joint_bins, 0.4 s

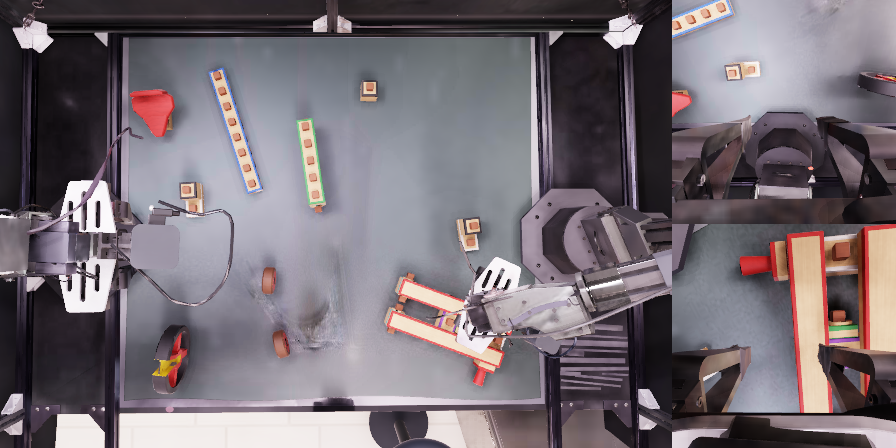R joints 21 -8 41 8 67 -136, -105 -257 79, -8 -20 -98, -90 43 -2, 52. L joints -3 -31 23 1 97 -5, -1 280 261, 0 0 -100, -100 0 0, 54. Camera 0 -1 846, 4 -1 -100, -1 -100 1

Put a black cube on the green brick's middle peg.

95 129 128 113 121 138 255 128 128 128 128 128 128 255
